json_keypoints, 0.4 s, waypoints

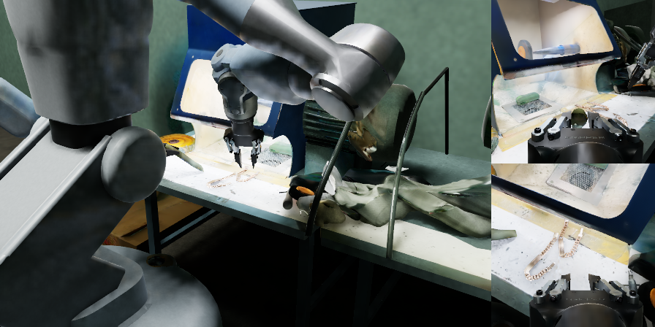R 332 -135 73, 41 20 -89, 44 -90 0, 29. L 310 86 71, 72 -68 -15, -69 -72 -5, 26. Camera -551 -756 516, 76 54 -38, 58 -82 0
{"right": {"points": [282.9, -159.1, 180.2, 321.1, -113.6, 73.2, 342.4, -157.3, 73.2]}, "left": {"points": [223.6, 167.7, 88.5, 294.0, 69.7, 69.7, 325.7, 102.7, 72.1]}}

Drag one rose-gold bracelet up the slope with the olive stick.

{"right": {"points": [282.9, -158.9, 180.1, 321.1, -113.4, 73.1, 342.3, -157.0, 73.1]}, "left": {"points": [209.9, 177.8, 71.6, 286.8, 93.7, 32.9, 300.4, 108.4, 33.1]}}
